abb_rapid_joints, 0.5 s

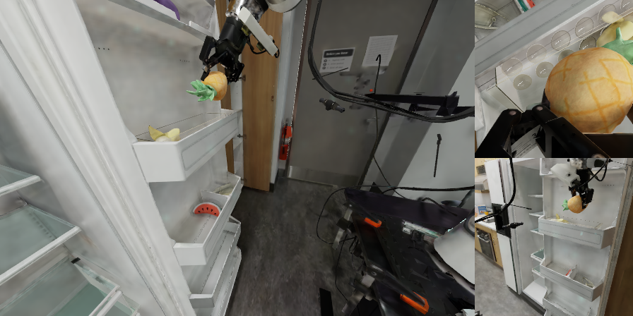R joints -24 5 12 -106 25 133 -2, 680 -84 514, 44 24 -86, 31 86 40, 73. Camera 412 369 521, 35 -82 -45, -92 -38 -3
MoveAbsJ [-24.0,4.7,12.0,-105.9,25.4,132.6,-1.6], vmax, fine, tool0;
g_MoveTo 73.4;

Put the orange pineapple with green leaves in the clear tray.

MoveAbsJ [-23.2,17.2,13.7,-97.8,27.4,139.5,-7.2], vmax, fine, tool0;
g_MoveTo 33.2;
